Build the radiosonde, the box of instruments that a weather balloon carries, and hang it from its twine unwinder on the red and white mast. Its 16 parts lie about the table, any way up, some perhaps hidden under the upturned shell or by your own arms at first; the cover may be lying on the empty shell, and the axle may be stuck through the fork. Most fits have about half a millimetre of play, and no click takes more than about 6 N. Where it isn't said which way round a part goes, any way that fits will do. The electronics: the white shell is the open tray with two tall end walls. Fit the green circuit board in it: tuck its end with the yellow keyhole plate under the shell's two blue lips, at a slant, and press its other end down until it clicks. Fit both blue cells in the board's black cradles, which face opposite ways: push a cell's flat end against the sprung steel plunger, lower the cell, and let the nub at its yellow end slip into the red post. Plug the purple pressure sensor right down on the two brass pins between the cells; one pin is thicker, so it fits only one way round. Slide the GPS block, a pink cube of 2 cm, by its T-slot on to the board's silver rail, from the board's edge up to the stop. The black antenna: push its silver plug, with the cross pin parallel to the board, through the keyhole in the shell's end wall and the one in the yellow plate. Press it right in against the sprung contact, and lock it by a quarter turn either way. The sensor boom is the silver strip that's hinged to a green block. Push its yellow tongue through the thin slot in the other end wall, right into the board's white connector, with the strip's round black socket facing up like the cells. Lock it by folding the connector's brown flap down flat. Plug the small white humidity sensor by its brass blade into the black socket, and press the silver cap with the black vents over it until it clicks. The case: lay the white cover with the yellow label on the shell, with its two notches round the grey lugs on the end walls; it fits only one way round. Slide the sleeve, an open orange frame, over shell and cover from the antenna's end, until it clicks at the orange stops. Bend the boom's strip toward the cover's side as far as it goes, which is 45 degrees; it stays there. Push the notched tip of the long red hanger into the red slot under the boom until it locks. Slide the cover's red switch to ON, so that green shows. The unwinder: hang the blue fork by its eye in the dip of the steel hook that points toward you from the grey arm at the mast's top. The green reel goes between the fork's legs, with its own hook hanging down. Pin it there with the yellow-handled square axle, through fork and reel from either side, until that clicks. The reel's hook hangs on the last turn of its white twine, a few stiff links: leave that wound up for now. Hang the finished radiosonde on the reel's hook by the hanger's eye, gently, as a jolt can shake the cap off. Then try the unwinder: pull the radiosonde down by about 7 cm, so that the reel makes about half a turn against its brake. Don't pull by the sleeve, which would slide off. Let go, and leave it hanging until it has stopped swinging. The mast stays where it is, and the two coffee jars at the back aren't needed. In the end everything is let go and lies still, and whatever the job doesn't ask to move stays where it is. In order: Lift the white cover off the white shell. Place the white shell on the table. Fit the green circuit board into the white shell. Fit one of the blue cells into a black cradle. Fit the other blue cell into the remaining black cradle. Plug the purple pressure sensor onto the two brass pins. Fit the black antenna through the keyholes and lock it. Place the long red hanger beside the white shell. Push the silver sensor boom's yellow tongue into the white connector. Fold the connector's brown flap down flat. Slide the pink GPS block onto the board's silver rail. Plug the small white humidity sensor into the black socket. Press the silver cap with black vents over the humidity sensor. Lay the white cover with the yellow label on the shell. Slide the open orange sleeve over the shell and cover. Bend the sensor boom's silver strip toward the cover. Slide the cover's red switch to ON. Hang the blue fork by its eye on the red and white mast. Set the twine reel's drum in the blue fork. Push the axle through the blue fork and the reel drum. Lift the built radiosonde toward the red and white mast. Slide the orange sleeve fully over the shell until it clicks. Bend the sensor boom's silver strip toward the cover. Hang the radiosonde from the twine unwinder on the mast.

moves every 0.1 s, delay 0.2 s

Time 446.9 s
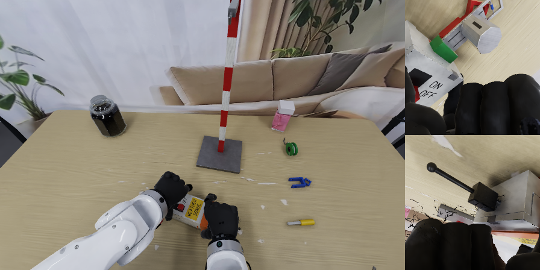C548 R509646299471590533470524408080e564595195 L475644314500600501533499595055e404587223

R499502499499500500460 L499502499
L499502499
L499502499
L499502499
L499502499
L499502499
L499502499
L499502499
L499502499
R498503499501504504490 L499502499
R496504498503509508490 L499502499
R495504499502506505490 L499502499
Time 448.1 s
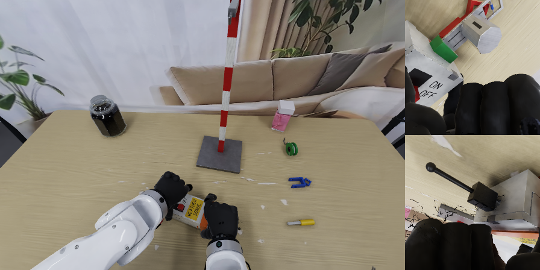C548 R509646299470589534468524408079e563596194 L475644314500600501533499595055e404587223

R494503500500502502490 L499502499
R493502502500498501490e490500496 L499502499
R492502503500496501490e493500497 L499502499
R493502502499499500490 L500502499
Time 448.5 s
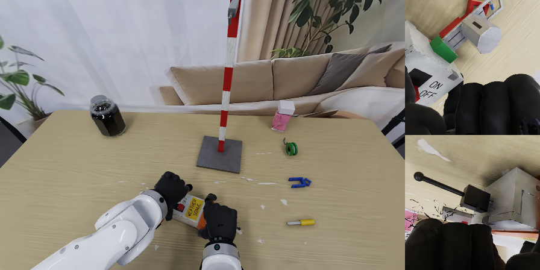C548 R508647299468586538460525412079e560596193 L475644314500600501533499595055e404587223

R491502501499501500490 L500502498
R492502500 L501502498
R493502498 L501502497
R494502498 L502502497
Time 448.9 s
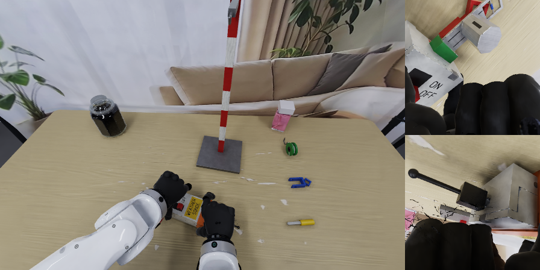C548 R506647301468586539460525412077e556596193 L475644315499600501532499595055e404587223

R494503498 L502502497
R494503498 L502502497
R494502498 L502502497
R494502498 L502502497
R494503498 L502502497
R494503498 L500501498499501500538
R494502498 L499500498499501500538
R494503498 L497500499499501500527
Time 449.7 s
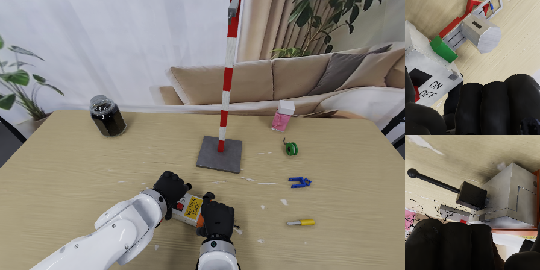C548 R506647301468586539460525412076e556596193 L475644315499600501532499595056e404587223

R497503498 L493499503
R497502498 L494491504
R497502498 L495483504
R497502498 L497473504
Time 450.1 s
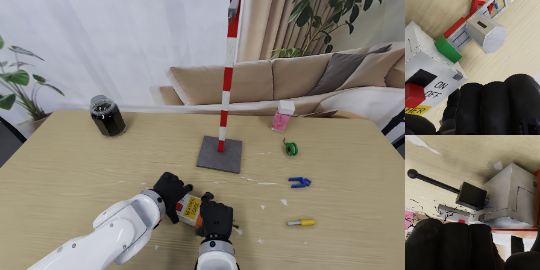C548 R505647301467586539460525412076e556596193 L474644314500600499534501594085e403586223

R497502498 L498469504
R497502498 L499478504
R497502498 L499490503
R497502498 L497498502
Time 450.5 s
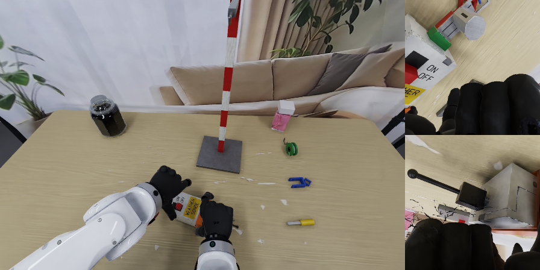C548 R505647301467586539460525412076e556596193 L474635314500600499533501594085e401585224

R497502498 L497498502
R497502498 L498498502
R497502498 L498498502
R497502498 L499499501
R497502498
R497502498
R497502498
R497502498 L489484504498500496460
R498502498 L479468507496501491460
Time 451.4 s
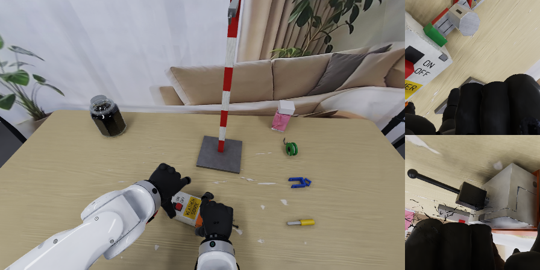C548 R505647301467586539460525412076e556596193 L473634314500600500533500594085e400584224

R497502498 L470466512496502488470
R497502498 L468473512495502486491
R498502498 L472489509496501490500
R498502498 L480501507497500495500
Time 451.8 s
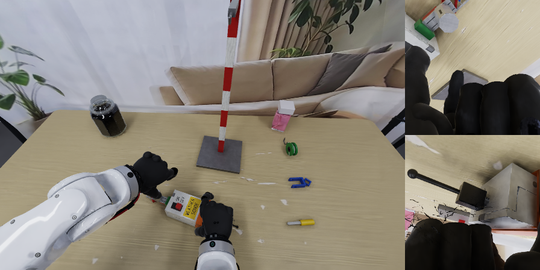C548 R505647301467586539460525412076e556596193 L466624317514599493536502593038e394579223

R498502498 L489506502497501496500
R498502498 L491505502498501496500
R498502498 L491504502498500497500
R498502498 L491505501498500497500
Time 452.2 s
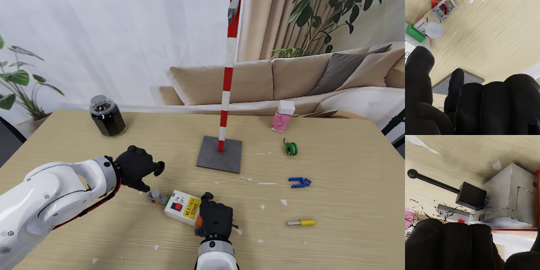C548 R505647301467586539461525412076e556596193 L459622319523597489538502593035e390575222

R499502498 L492504501498500497500
R499502498 L493504501498500497500
R498502498 L496502501
R498502498 L498502500
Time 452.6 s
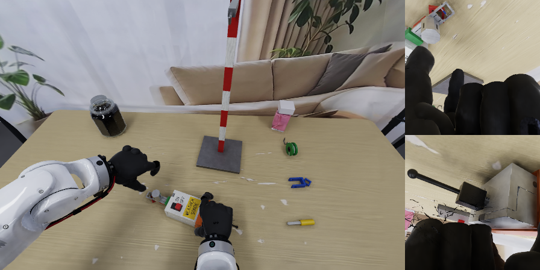C548 R505647301467586539461525412076e556596193 L456623320527595486538502592035e389575222

R499502498
R499502498
R499502498
R498502498
R498502498
R499502498
R499502498
R499502498
R499502498 L498513499
R498502498 L495526499501499500500
R499502498 L494534497
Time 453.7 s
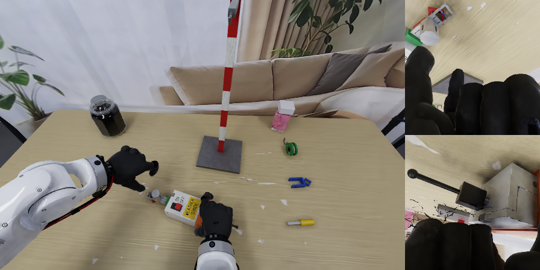C548 R505647301467586539461525412076e556596193 L455624320528595486538502592035e389575222

R499502498 L495534497
R499502498 L497521499
R499502498 L497518499
R499502498 L497518500501499500500
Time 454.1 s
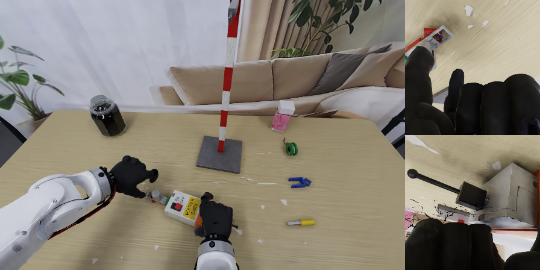C548 R505647301467586539461525411076e556596193 L453636320528595487537502593035e391577221

R499502498 L497520499
R499502498 L499513499
R499502498 L500510499
R499502498 L500510500
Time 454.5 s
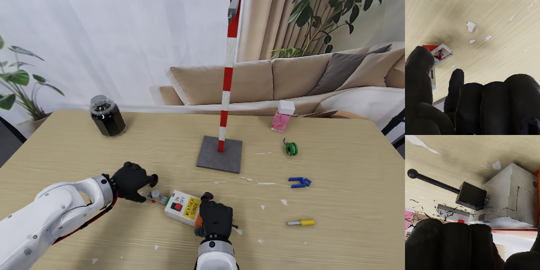C548 R505647301467586539461525411076e556596193 L452642320528595488537501593035e392578220

R499502498 L500510500
R499502498 L500509500
R499502498 L501506501
R499502498 L503505500501500500489
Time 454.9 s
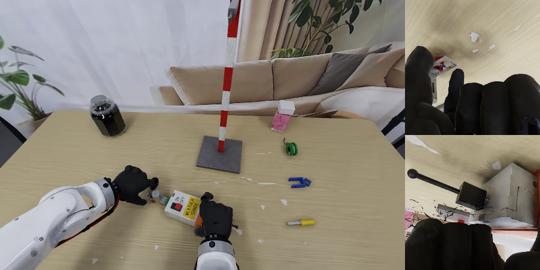C548 R505647301467586539461525411076e556596193 L451646319528595487537501593035e393579220

R499502498 L505504500501500500489
R499502498 L505504499
R499502498 L503503499500500500478
R499502498 L501501500500500500478
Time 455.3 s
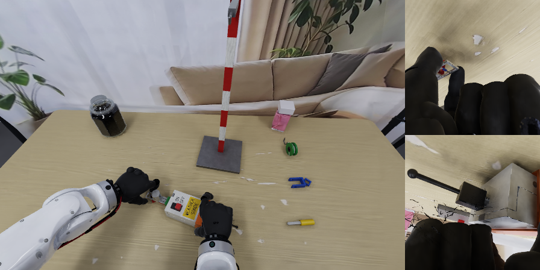C548 R505647301467586539461525411076e556596193 L452648319528595488537501593024e394580221

R499502498 L501501500500500500485
R499502499 L501501500500500500485
R499502499 L501500500500500500485
R499502498
R499502498
R499502499
R499502499
R499502498
R499502498
R499502499
R499502499
R497502499 L500496500503500508490
R496502500 L500491500506500515490
R495502500 L502488499507500517490
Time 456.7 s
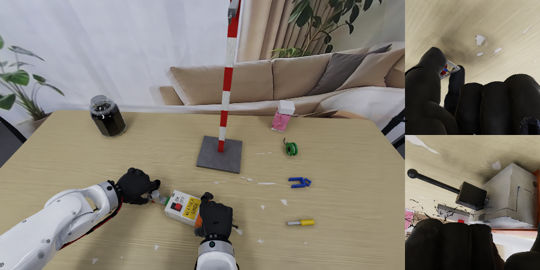C548 R505647301467586539461525411076e555596193 L453649319526596489536501593019e395580220

R496502500 L503488498507500517490
R497502499e492499496 L505488497506501517490
R497502499e492499495 L506488497506501516490
R499503499 L508488498507502516490
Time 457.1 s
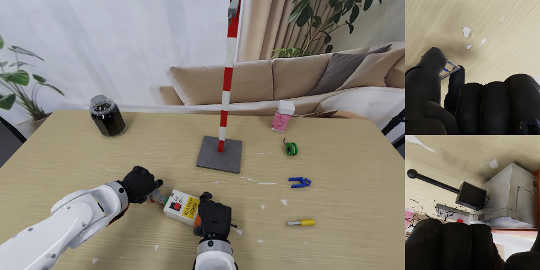C548 R504647301467586539461525411076e555596193 L452645319505600498535501594019e394580220

R499503499 L509489497507502516490
R499502499 L510490496506501516490
R499502499 L511490496506501516490
R500503499 L512491496506501516490
